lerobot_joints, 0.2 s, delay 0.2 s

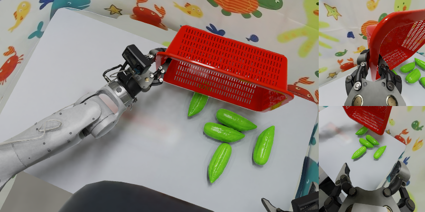R joints -126 -63 126 -132 -41 -42 41, 307 -287 217, 68 53 -50, 62 -79 0, 121. L joints 70 -54 -49 -101 57 11 5, 523 111 253, 89 -46 0, -46 -89 -5, 11. Camera 197 8 1013, 24 9 -97, 36 -93 0
{"right_j1.pos": -126.2, "right_j2.pos": -63.2, "right_j3.pos": 125.7, "right_j4.pos": -131.8, "right_j5.pos": -41.4, "right_j6.pos": -42.5, "right_j7.pos": 40.8, "right_grip.pos": 100, "left_j1.pos": 69.6, "left_j2.pos": -53.8, "left_j3.pos": -49.4, "left_j4.pos": -100.9, "left_j5.pos": 56.8, "left_j6.pos": 11.5, "left_j7.pos": 5.5, "left_grip.pos": 9}

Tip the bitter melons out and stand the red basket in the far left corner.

{"right_j1.pos": -126.2, "right_j2.pos": -63.2, "right_j3.pos": 125.7, "right_j4.pos": -131.8, "right_j5.pos": -41.4, "right_j6.pos": -42.5, "right_j7.pos": 40.8, "right_grip.pos": 100, "left_j1.pos": 74.4, "left_j2.pos": -46.3, "left_j3.pos": -56.7, "left_j4.pos": -109.9, "left_j5.pos": 46.0, "left_j6.pos": 12.8, "left_j7.pos": -6.3, "left_grip.pos": 0}
